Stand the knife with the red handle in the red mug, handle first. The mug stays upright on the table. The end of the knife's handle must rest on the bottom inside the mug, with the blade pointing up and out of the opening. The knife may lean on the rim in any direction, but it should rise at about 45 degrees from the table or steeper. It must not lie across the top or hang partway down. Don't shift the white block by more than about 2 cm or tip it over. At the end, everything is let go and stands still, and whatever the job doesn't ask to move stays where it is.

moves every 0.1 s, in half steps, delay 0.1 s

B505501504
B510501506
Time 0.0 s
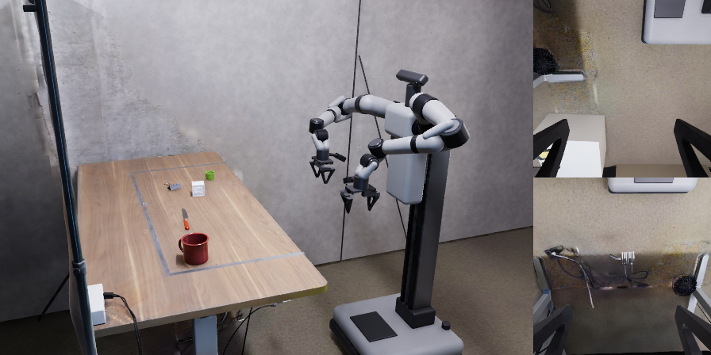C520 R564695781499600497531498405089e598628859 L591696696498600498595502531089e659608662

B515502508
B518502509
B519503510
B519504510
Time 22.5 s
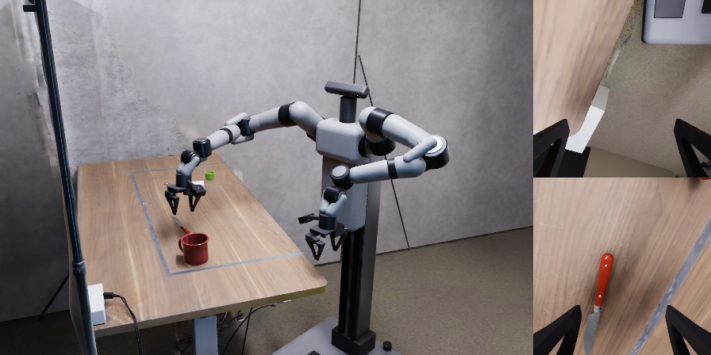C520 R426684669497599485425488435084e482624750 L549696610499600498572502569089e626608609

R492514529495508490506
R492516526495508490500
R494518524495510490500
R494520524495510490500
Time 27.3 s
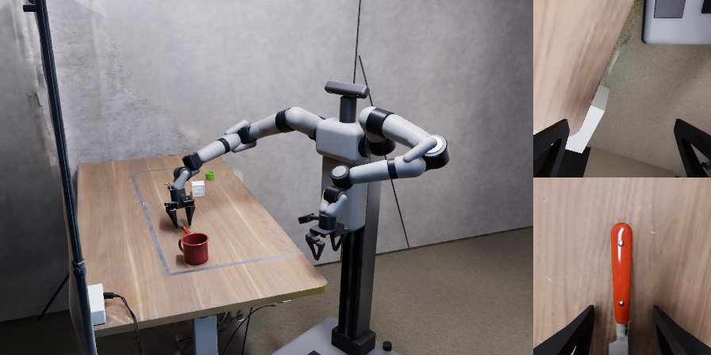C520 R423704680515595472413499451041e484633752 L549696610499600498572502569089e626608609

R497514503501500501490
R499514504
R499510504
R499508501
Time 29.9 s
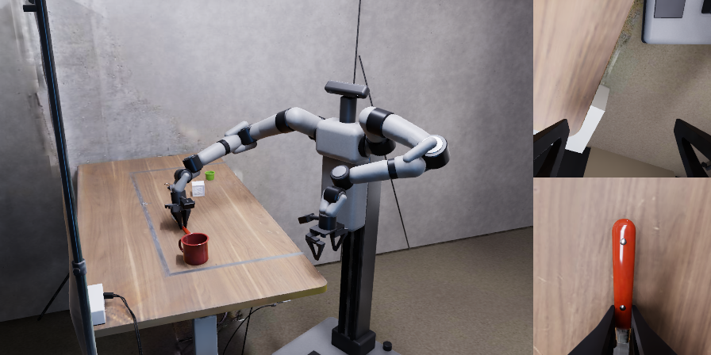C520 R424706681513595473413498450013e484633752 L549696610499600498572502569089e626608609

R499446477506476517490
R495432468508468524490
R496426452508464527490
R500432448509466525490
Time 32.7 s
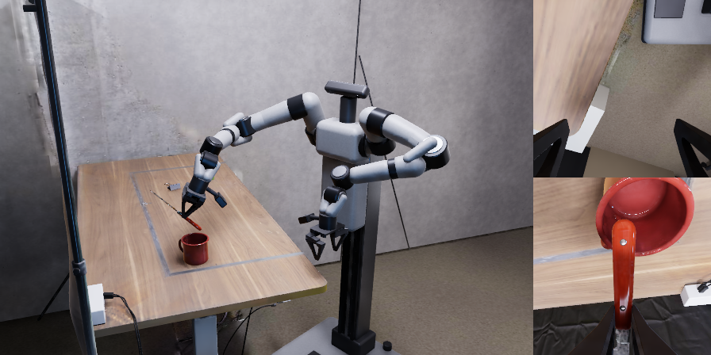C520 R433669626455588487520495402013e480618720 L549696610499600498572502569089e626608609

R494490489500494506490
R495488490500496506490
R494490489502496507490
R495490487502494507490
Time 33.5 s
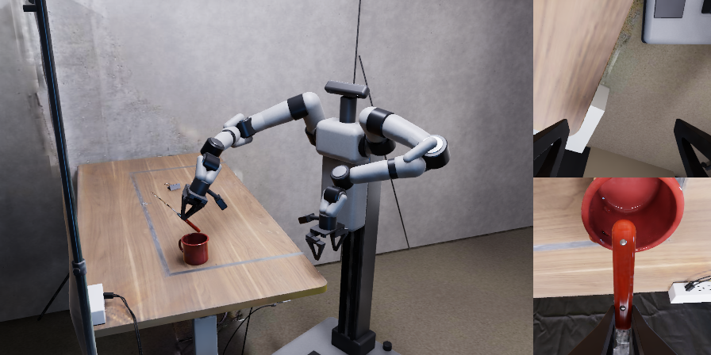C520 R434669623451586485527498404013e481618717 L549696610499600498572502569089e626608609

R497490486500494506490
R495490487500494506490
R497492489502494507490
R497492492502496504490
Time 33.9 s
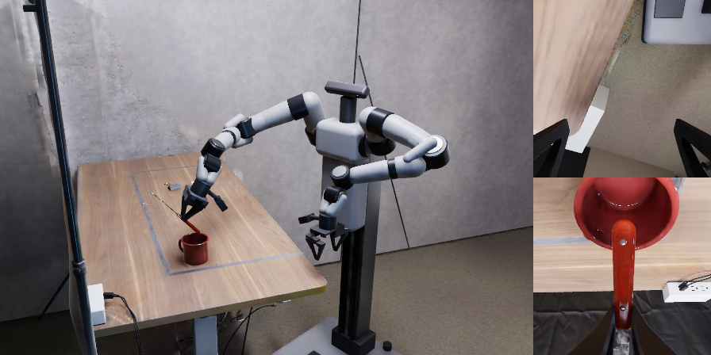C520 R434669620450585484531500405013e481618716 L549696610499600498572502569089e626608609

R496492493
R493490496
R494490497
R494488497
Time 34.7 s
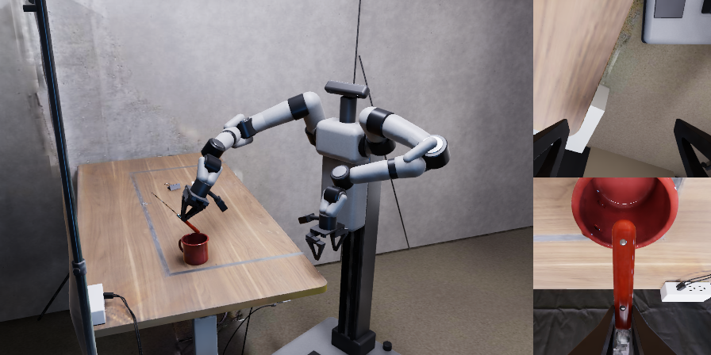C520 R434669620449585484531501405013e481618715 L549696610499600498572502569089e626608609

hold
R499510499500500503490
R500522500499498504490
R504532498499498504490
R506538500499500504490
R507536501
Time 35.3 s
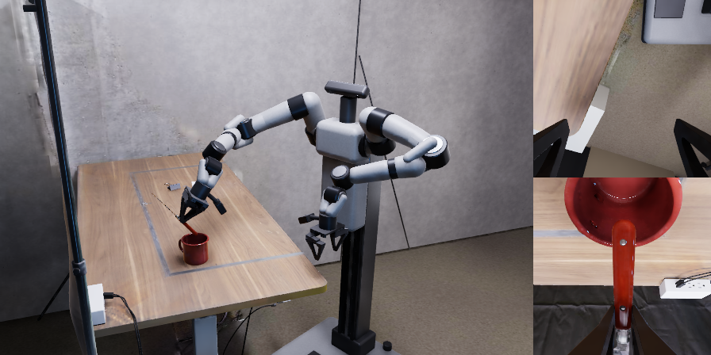C520 R433672619445582483532501405013e481619715 L549696610499600498572502569089e626608609

R510532501
R510530501
R511532503
R511534503
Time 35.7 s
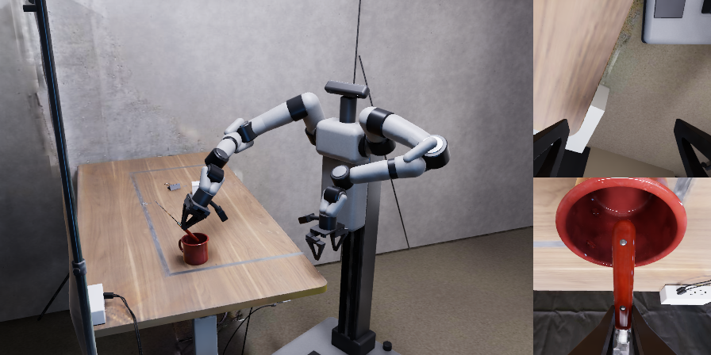C520 R434677619445582482532501405013e481622715 L549696610499600498572502569089e626608609

R510530504
R509526503
R510524501
R507518501
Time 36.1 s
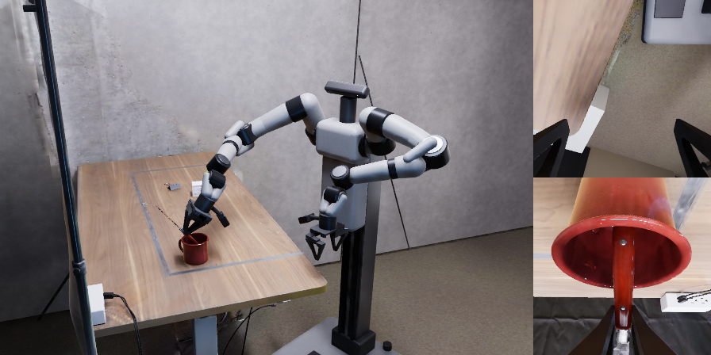C520 R435682620445582483532501405013e481624716 L549696610499600498572502569089e626608609

R510516501
R508516500
R508518500
R507518501
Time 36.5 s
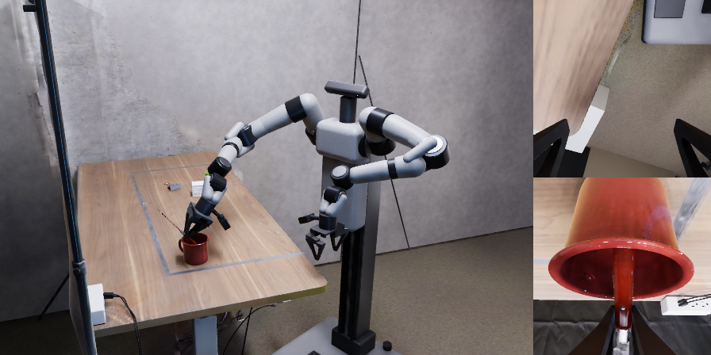C520 R436685620445582483532501405013e481625716 L549696610499600498572502569089e626608609

R507516501
R506514503
R506514503
R508514500
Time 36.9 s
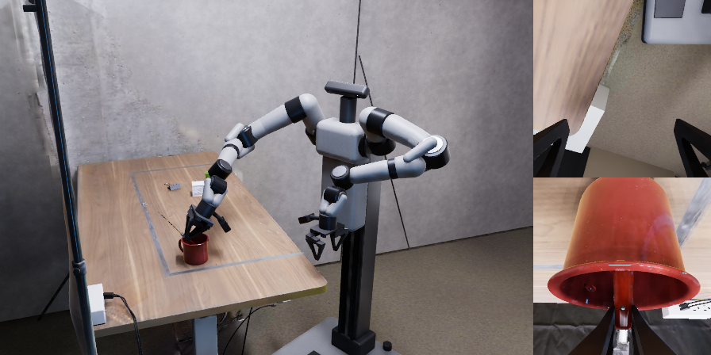C520 R436687621445582483532501405013e481626716 L549696610499600498572502569089e626608609

R508514500
R508514500
R508512500
R507510501
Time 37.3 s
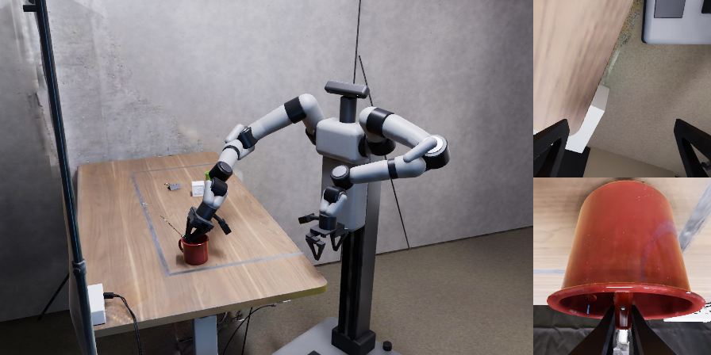C520 R436689621445582483532502405013e481627716 L549696610499600498572502569089e626608609

R506510500
R507512498
R508516500
R507516501
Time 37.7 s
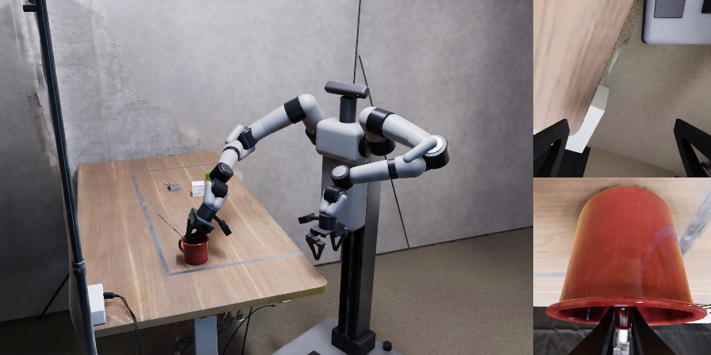C520 R436690621445582483532502405013e481628716 L549696610499600498572502569089e626608609

R507510501
R506506500
R506504500
R506504500
R506504500
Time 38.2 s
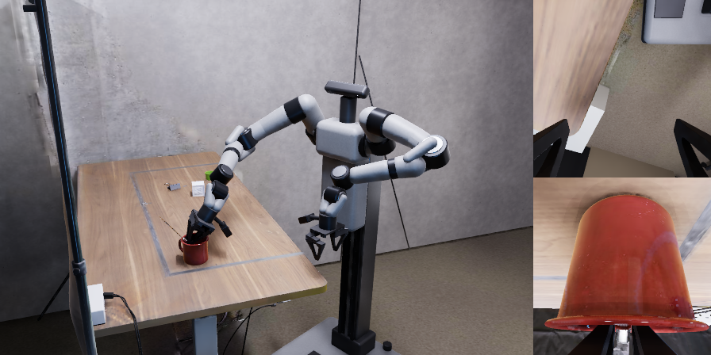C520 R437691621445582483532501405013e482628716 L549696610499600498572502569089e626608609

R503504500
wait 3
R500502500
R500504500
R500504500501500501514
R500502500501500501511
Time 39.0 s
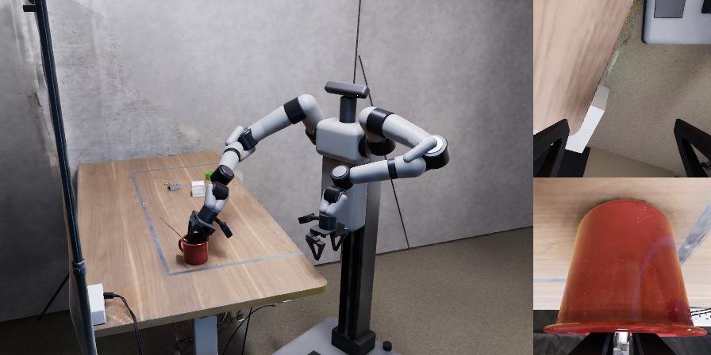C520 R437692621445582483532501405014e482629716 L549696610499600498572502569089e626608609

R500502500500500500509
hold
hold
hold
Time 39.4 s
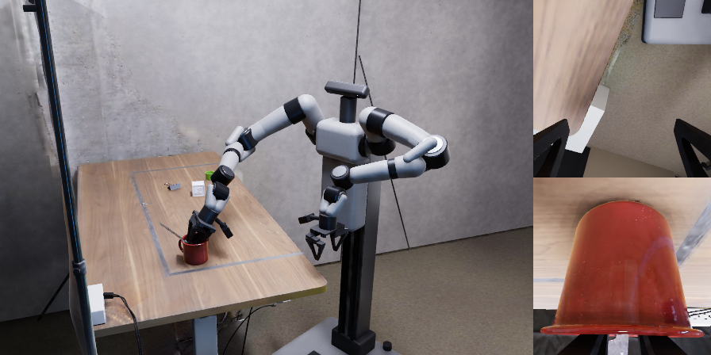C520 R438691621445582482532501405022e481628717 L549696610499600498572502569089e626608609

R509480505
R521458509
R534434510500500500540
R531416513500500500540
R531408513500500500540
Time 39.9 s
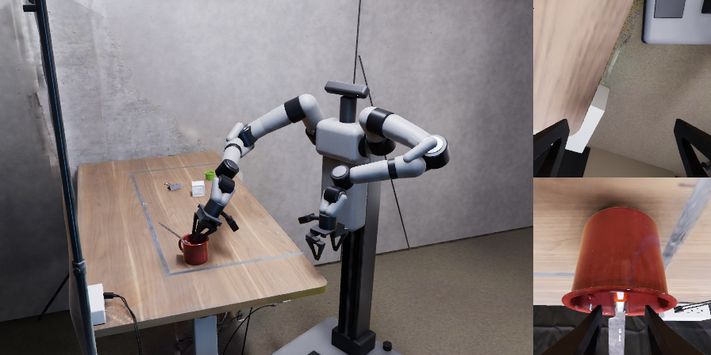C520 R444682622446582482533501406056e481624720 L549696610499600498572502569089e626608609

R533410515501502501533
R519444509500502503521
R503478503499500501508
R496498504
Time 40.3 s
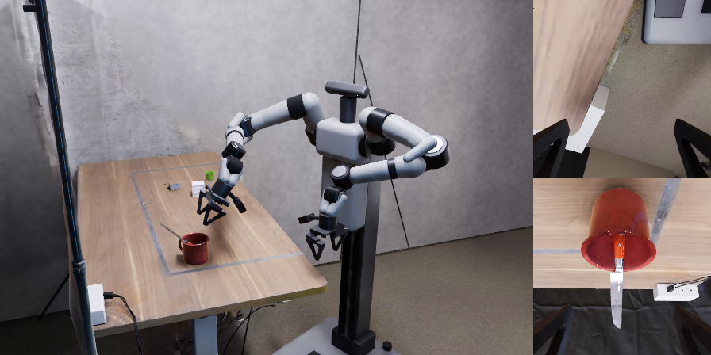C520 R448669623444581482533501405088e480618723 L549696610499600498572502569089e626608609

R499502504
hold
hold
hold
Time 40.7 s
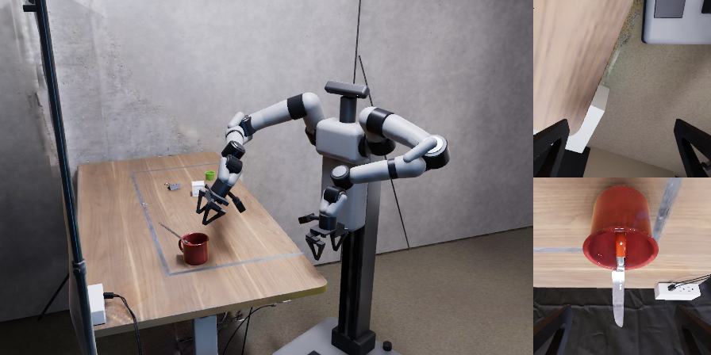C520 R448669624444581482533501405088e480618724 L549696610499600498572502569089e626608609

hold
hold
hold
hold
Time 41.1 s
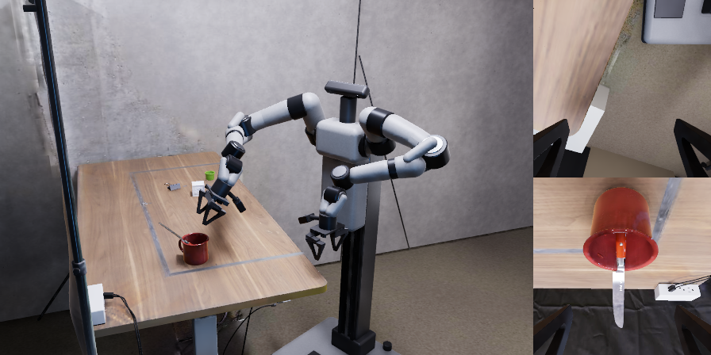C520 R448670624445581482532501405088e480617724 L549696610499600498572502569089e626608609

hold
hold
hold
hold
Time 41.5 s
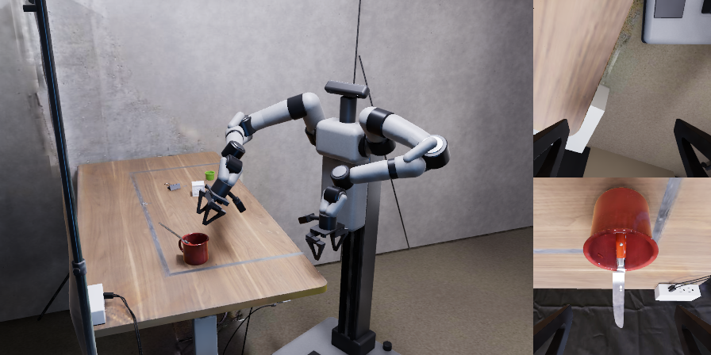C520 R448670624445581482532501405088e480617724 L549696610499600498572502569089e626608609

hold
hold
hold
hold
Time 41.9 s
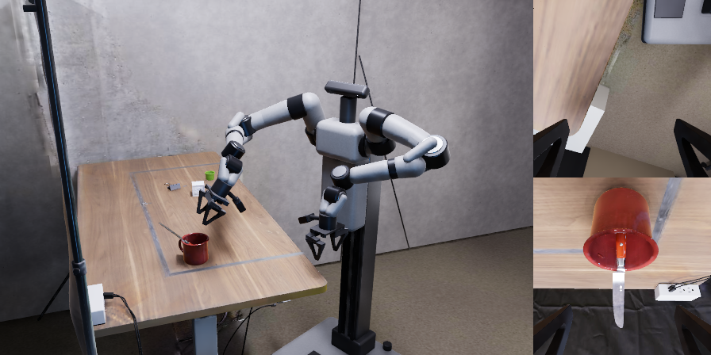C520 R448670624445581482532501405088e480617724 L549696610499600498572502569089e626608609

done
